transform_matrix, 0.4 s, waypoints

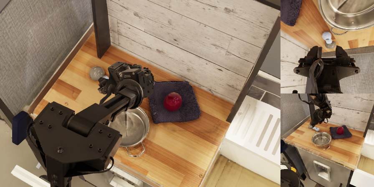R 335 101 55, 26 60 -75, -92 40 0, 39. Camera -11 -151 832, 39 21 -90, 47 -88 0
matrix: -0.303 -0.916 0.264 0.335 -0.689 0.402 0.603 0.101 -0.659 0.001 -0.752 0.055; gripper: 0.039

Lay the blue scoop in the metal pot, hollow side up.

matrix: -0.307 -0.914 0.265 0.340 -0.690 0.405 0.600 0.105 -0.656 0.001 -0.755 0.024; gripper: 0.038
